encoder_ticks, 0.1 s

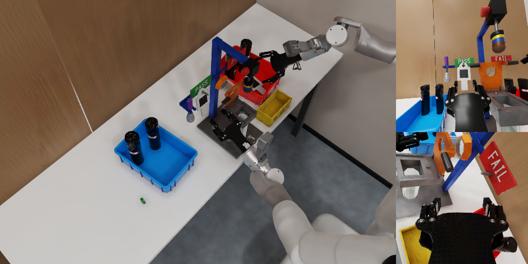R joints 55 50 -53 -84 21 17 39, 599 -168 236, 59 57 -57, 80 -36 47, 71. L joints -35 0 64 -38 -11 -51 56, 597 50 193, 90 -1 45, -1 -100 0, 48. Camera 168 610 1183, 37 -40 -84, -73 -68 0
2675,2617,1448,1096,2292,2240,2488,71,1649,2050,2779,1614,1928,1472,2683,48

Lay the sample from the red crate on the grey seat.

2644,2607,1465,1089,2324,2310,2424,72,1714,2148,2793,1388,1924,1593,2684,48
